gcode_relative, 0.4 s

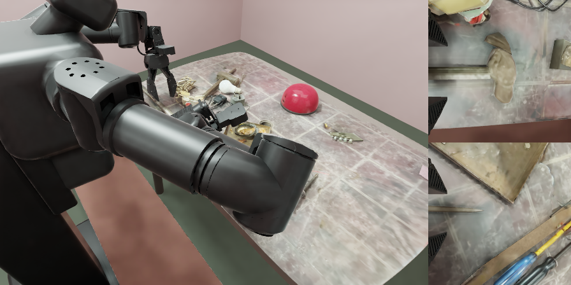R 295 -230 64, 36 -13 -93, -35 -93 -1, 46. L 342 239 69, -8 -34 -94, -100 2 8, 61. Camera -67 -641 707, 44 58 -68, 80 -60 0

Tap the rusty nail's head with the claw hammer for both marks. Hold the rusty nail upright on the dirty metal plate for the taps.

T1 G91 G1 X12.4 Y-0.3 Z-10.9 A0.0 B0.0 C-0.3 S37.9
T2 G91 G1 X-3.8 Y-11.0 Z-12.6 A0.0 B0.0 C0.0 S51.4
